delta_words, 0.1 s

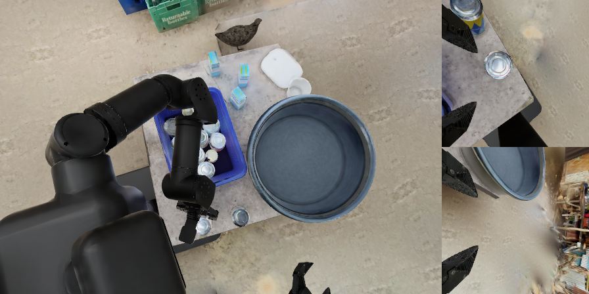R 363 908 -334, 68 59 42, 53 -1 -85, 95. L -88 1001 -149, -9 94 -33, -96 1 28, 95. Camera 1113, 1 99 12, 100 -1 0

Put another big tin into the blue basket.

R open 1 L right 4 down 5 near 15 ccw 1
